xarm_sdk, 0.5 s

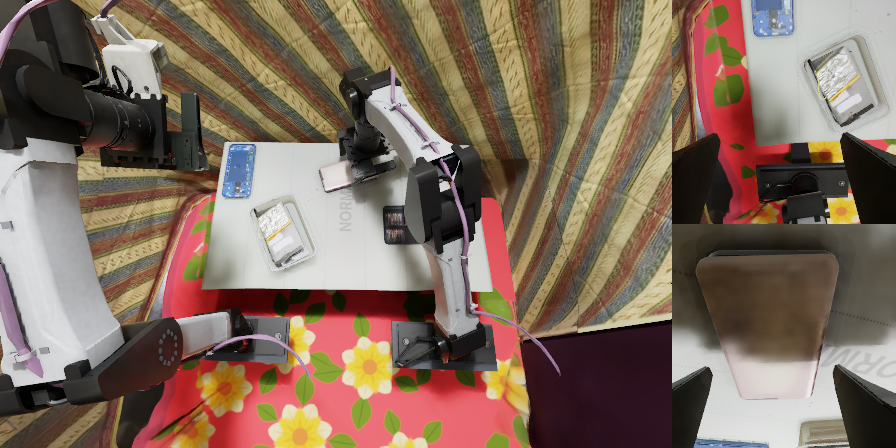R 414 -12 37, -2 0 -100, -94 -34 2, 87. L 274 269 306, 47 -1 -88, -3 -100 -1, 87. Camera 43 0 714, 30 3 -95, 3 -100 -2
right.set_servo_cartesian([413.9, -11.8, 36.7, 179.1, 0.3, -70.3])
right.set_gripper_position(846)
left.set_servo_cartesian([273.5, 268.5, 306.1, -179.4, -28.2, -2.2])
left.set_gripper_position(850)

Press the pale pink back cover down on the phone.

right.set_servo_cartesian([413.6, -12.0, 34.5, 179.3, 0.2, -70.3])
right.set_gripper_position(187)
left.set_servo_cartesian([273.6, 268.5, 306.2, -179.4, -28.3, -2.2])
